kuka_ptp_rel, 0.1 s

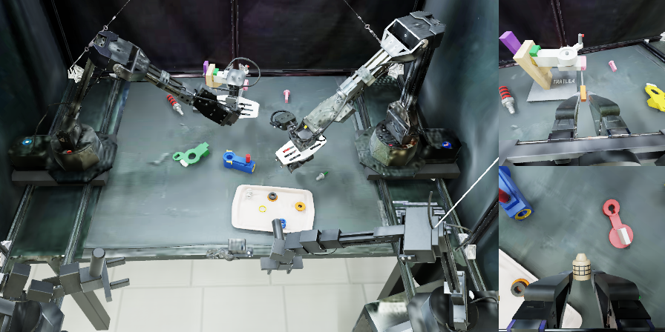R joints 20 1 41 -21 45 93, -61 -170 52, 21 14 -97, 54 -84 0, 20. L joints -2 31 8 71 64 -120, 163 -8 97, 84 -19 -50, -23 -97 0, 9. Camera -883 -16 1017, 65 -2 -76, -2 -100 0

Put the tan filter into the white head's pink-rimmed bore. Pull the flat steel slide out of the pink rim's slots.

R: PTP_REL {A1 0.09, A2 0.25, A3 -0.13, A4 -0.08, A5 0.10, A6 -0.04}
R: GRIP(0.0)
L: PTP_REL {A1 -0.01, A2 -0.21, A3 0.22, A4 -0.07, A5 -0.14, A6 -0.13}
L: GRIP(0.0)
